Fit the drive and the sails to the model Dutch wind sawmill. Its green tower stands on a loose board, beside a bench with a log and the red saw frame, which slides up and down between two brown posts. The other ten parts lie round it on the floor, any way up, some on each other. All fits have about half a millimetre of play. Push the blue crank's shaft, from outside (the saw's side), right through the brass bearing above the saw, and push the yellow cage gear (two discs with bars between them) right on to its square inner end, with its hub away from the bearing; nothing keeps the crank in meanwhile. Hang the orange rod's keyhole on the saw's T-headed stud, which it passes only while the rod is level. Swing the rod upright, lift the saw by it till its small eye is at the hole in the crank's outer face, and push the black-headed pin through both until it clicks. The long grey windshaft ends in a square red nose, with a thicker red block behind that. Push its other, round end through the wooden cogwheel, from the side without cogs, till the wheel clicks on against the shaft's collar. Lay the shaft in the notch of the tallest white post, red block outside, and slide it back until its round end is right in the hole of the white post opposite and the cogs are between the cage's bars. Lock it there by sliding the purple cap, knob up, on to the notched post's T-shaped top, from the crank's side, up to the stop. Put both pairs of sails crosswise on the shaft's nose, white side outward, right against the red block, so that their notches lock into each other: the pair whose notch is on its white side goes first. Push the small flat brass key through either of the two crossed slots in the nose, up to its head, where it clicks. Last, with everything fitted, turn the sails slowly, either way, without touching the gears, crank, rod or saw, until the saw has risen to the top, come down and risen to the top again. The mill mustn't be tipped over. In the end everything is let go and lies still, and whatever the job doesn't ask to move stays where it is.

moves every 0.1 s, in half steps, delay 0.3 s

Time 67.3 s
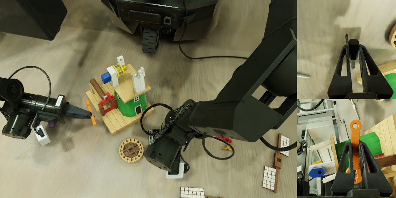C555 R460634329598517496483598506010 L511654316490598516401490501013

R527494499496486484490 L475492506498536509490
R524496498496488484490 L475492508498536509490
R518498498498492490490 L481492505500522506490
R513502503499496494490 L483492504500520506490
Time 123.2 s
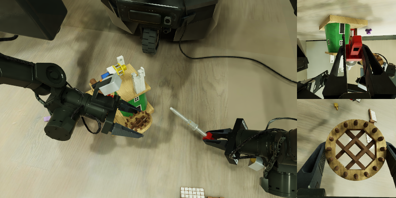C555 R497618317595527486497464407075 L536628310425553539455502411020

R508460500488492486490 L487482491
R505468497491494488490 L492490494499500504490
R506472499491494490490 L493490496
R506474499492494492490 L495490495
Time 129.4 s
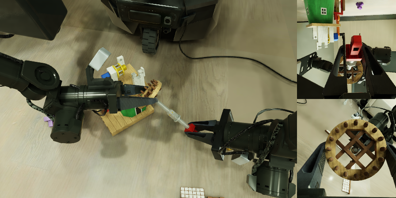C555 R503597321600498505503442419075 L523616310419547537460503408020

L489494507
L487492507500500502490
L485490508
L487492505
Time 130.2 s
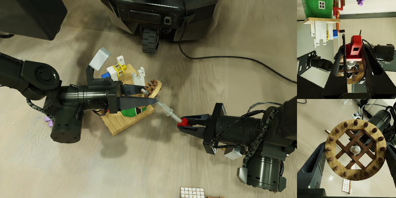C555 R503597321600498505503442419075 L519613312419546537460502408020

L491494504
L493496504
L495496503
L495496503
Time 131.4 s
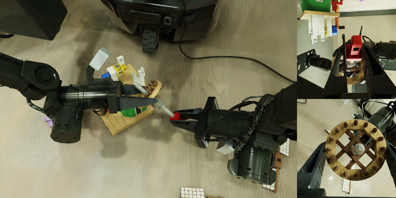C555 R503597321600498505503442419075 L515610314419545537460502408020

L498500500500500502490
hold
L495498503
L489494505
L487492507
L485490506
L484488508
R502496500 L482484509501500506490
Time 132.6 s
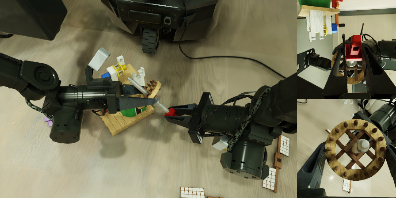C555 R502597321600499505503442419075 L511608316418544537460503408020

L485490506
L485490506
L485490506
L487490505501500506490
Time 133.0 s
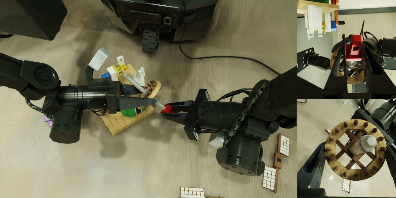C555 R502597321600499505503442419075 L509606317419546536460502408020

L489490505502500508490
L488490503502500508490
L488490503502500508490
L488490503501500506490
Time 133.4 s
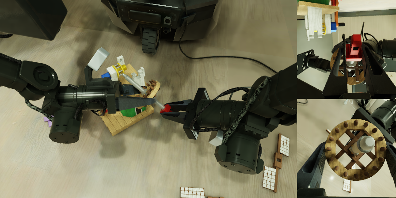C555 R502597321600499505504442418075 L509606317419547536460502408020

L489490505501500506490
L488490503502500508490
L489490505504500507490
L489490505504500507490
L495494503504500507490
L500500502502500508490
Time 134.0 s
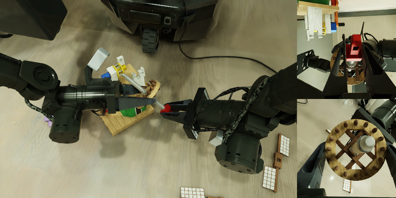C555 R502597321600499505503442418075 L509606317419547536460502408020

R503500497498502499519
R501502498498502499519
R500502498498502500516
R497508503
R496506501
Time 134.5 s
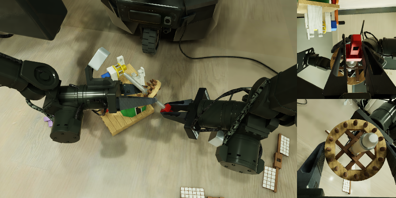C555 R503596320600497504501441419091 L509606318418544536460502408020

R496504501
R498504500
hold
hold
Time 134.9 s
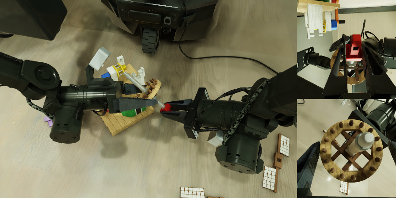C555 R503597320600498504502441419094 L509606318418544537460502408020

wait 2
R492502502
R486502501
R478504503
R475500500
R475500500
R478500501
R480500503
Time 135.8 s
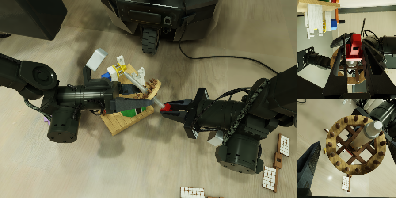C555 R500598321600498504502441419094 L509606318418544537460502408020

R486500501
R486498501
R486498501
R486500501
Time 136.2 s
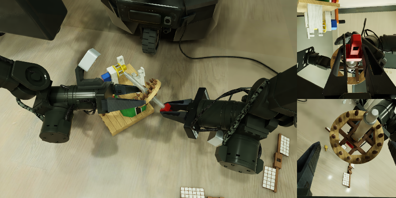C555 R496598321600498504502441419094 L509606318418544537460502408020

R486500501
R488500503
R488498501
R490498501
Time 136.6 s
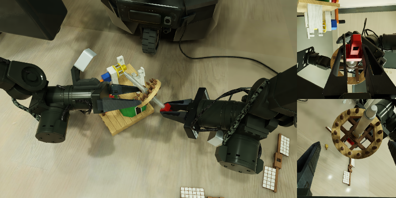C555 R494598321600498504502441419094 L509606318418544537460502408020

R490498501
R492498500
R492498502
R492498502
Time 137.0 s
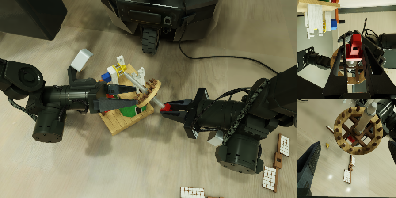C555 R492599321600498504502441419094 L509606318418544537460502408020

R492498500
R492498500
R492498500
R490498501
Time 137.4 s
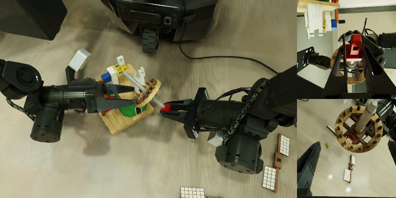C555 R491599322600498504502441419094 L509606318418544537460502408020

R490498501
R492498500
R494498501
R496498501
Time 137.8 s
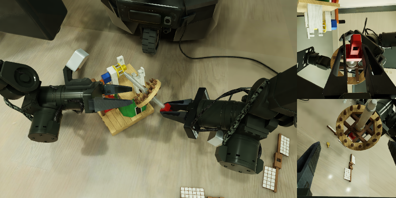C555 R489599322600498504502441419094 L509606318418544537460502408020

hold
hold
hold
hold
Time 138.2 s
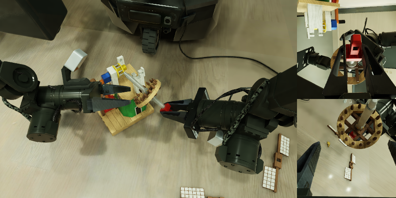C555 R489599322600498504502441419094 L509606318418544537460502408020

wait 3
R499500494
R499500486
R496500476
R496500468
R496502468
R499502478
R499506480
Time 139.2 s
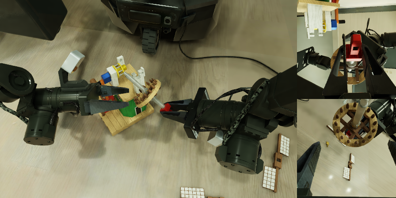C555 R487598317600498504502441419094 L509606318418544537460502408020

R498506476
R497506470
R497504480
R499504488
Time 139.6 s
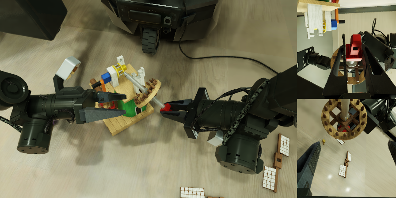C555 R486598313600498504502441419094 L509606318418544537460502408020

R501504489
R502504493 L497498505499504496490
R503504497 L497496511497506495490
R502504501 L490492519492508494490
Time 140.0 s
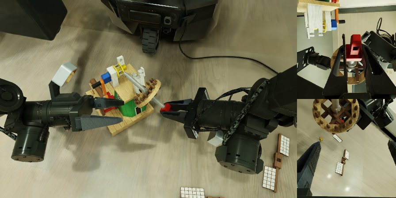C555 R486598310600498504502441419094 L509606318418544537460502408020

R502504501 L485488522490510492490
R502504501 L484486527490512492490
R502504501 L488486519493508496490
R502504501 L488488519493508496490
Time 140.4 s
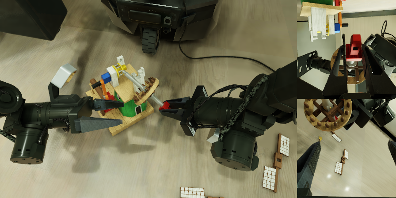C555 R486598309600498504502441419094 L508606321423551539456501410020

L487490524492510494490
L484486527492512494490
L484486527490512492490
L486486520493508496490
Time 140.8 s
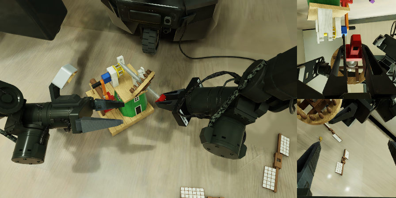C555 R486599310600498504502441419094 L506605325429557541450499414020

L487486522493508496490
L487490522490510492490
L484486527492512494490
L484486527492512494490
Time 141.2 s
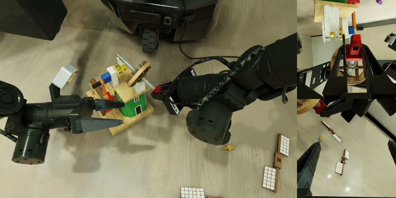C555 R486599310600498504502441419094 L504603329435564542443496418020

L488488519495508495490
L489490521494508493490
L491494521491508490490
L487490524492510492490
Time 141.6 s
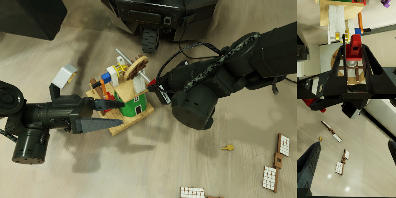C555 R486599310600498504502441419094 L501602333441569542437495422020

L489492521492510492490
L490492517495506495490
L491494515491506490490
L493496514488510485490
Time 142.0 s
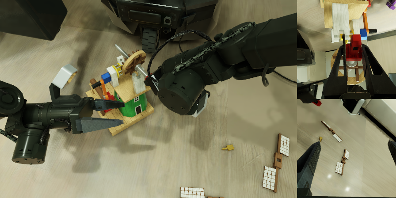C555 R486599310600498504502441419094 L500601336450576540432494427020

L489494515488510486490
L490496511492506492490
L492496508492506492490
L494498508488508486490
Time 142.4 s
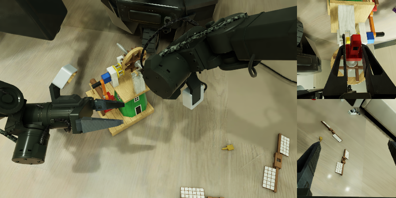C555 R486599310600498504502441419094 L499601339460584537427496432020

L490496511488508486490
L492496510491506490490
L494498508492506492490
L495500505489506490490
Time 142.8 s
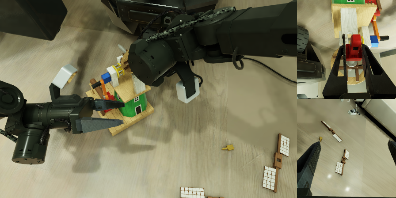C555 R486599310600498504502441419094 L499600341470590532423497436020

L493500506489506490490
L494498508494504491490
L495502505497502495490
L496504501495502497490
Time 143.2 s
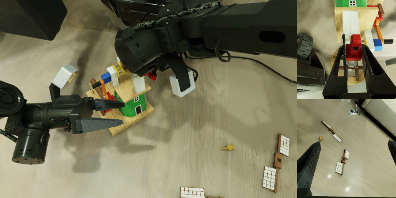C555 R486599310600498504502441419094 L498601342478594527421499439020

L498506500495502495490
L496504501
L496502501
L500504498
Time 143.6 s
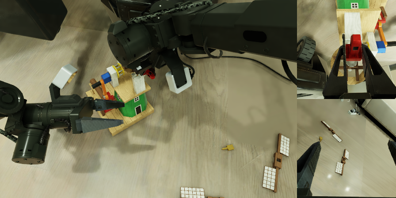C555 R486599310600498504502441419094 L498602342482595525420500441020

L500506498
L501506498
L502504500
L501504498
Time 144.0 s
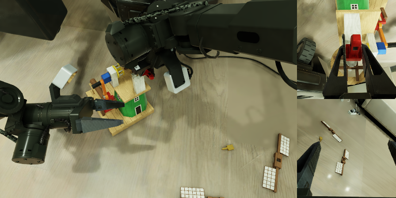C555 R486599310600498504502441419094 L497602343482595525419500441020

L501504498
hold
hold
hold
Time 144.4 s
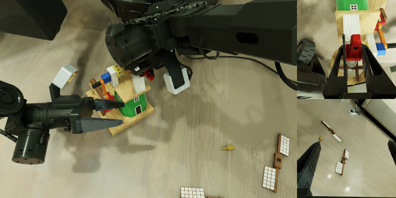C555 R486599310600498504502441419094 L497603342482595524419500441020

hold
L498504500
L498506500
L498506500
L498506500500500502490
L499506502
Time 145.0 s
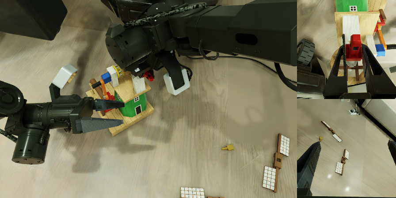C555 R486599310600498504502441419094 L497603342482595524419500441020

L498504500
hold
hold
hold
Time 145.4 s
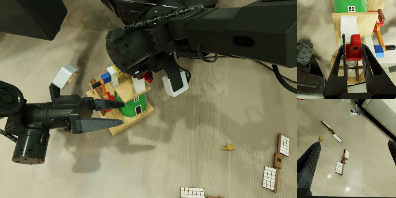C555 R486599310600498504502441419094 L496604342481595524420499440020

hold
L500502502
L502504501
L502506500
L502508500
L502508500
L502506501
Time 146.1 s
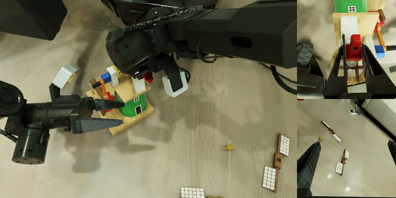C555 R486599310600498504502441419094 L496605342481595524420499440020

L502506501
L500508500
L502508500
L502508500
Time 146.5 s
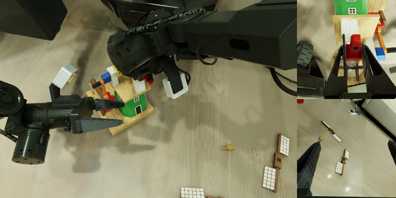C555 R486599310600498504502441419094 L497606342481595524420499440020

L502508500
L502508500
L502508500
L502508500
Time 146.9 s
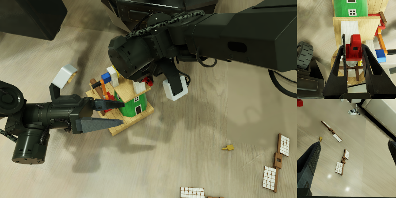C555 R486599310600498504502441419094 L497608342481595524420499440020

L502508500
L500508500
L500506500
L500506500
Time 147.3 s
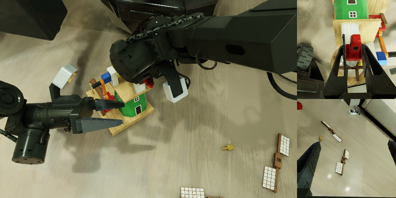C555 R486599310600498504502441419094 L497609342481595524420499440020

L501506498
L501508498
L500508498
L500508500
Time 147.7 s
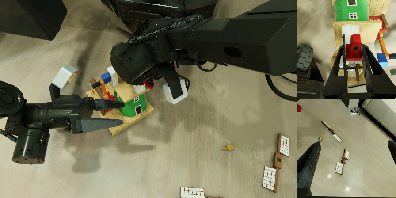C555 R486599310600498504502441419094 L497610342481595524420499441020

L499506502
L499504504
L495504505
L497502505
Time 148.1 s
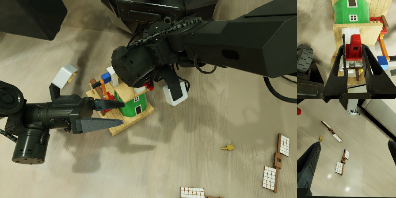C555 R486599310600498504502441419094 L497612342481595524420499441020

L495502505
L496502507
L494502508
L494502508
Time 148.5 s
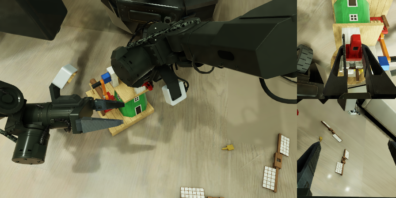C555 R486599310600498504502441419094 L497612342481595524420499441020

L500500500
L500500500
hold
hold
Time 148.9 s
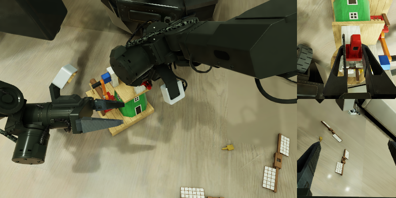C555 R486599310600498504502441419094 L496613343481595525419499441020

L500500502500500500514
L500500502500500500512
L500500500500500500509
hold
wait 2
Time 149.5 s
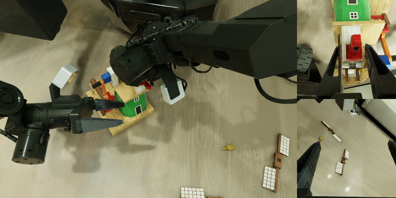C555 R486599310600498504502441419094 L496613343481595525419499441030

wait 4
L500500500500500500486
L500500500500500500486
L500500500500500500492
hold
hold
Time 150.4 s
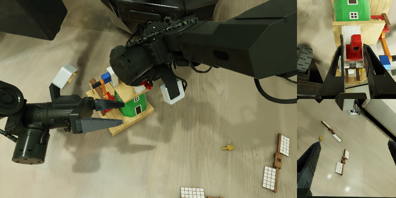C555 R486599310600498504502441419094 L496613343481595525419499441020

hold
L500500502500500500507
L499500502
L497502505
L496502507
L496502507
L495502505
L494502508
L500500500
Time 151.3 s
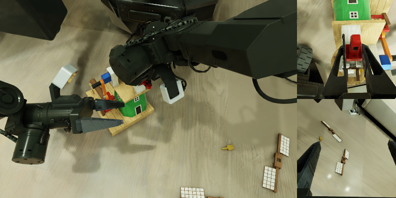C555 R486599310600498504502441419094 L496613344481595524419499441020

hold
hold
hold
L499500502500500500514
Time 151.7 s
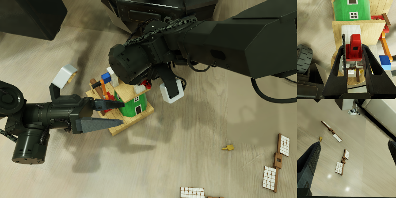C555 R486599310600498504502441419094 L496613344481595524419499441020

L497500503500500500512
L498500500500500500506
hold
hold
hold
